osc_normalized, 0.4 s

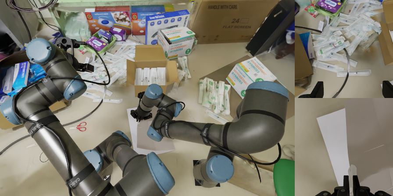R 279 98 84, -8 25 -96, -1 -97 -25, 8. L 378 363 427, 49 0 -87, -2 -100 -1, 88. Camera -117 47 1064, 49 0 -87, 4 -100 2

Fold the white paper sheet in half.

[-0.007, 0.023, -0.077, 0.009, -0.024, 0.000, 1.00, 0.000, 0.000, 0.000, 0.000, 0.000, 0.000, -1.00]
